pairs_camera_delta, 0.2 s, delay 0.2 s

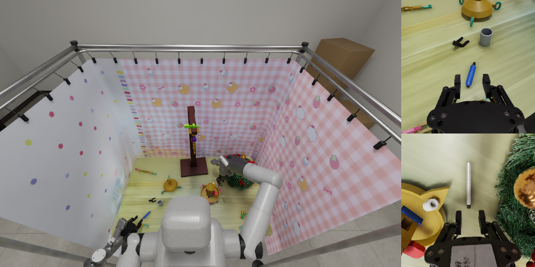R 155 362 1200, -1 69 73, 85 -37 37, 26. L -392 542 998, 40 -31 86, 90 32 -30, 34. Camera 1173, 1 -69 -72

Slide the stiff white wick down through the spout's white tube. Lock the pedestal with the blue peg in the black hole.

R: rotation rx=+0.0 ry=+0.1 rz=+0.0 grip=+1 | L: position x=+0 y=+13 z=+14 rotation rx=+0.1 ry=-0.2 rz=+0.1 grip=-1
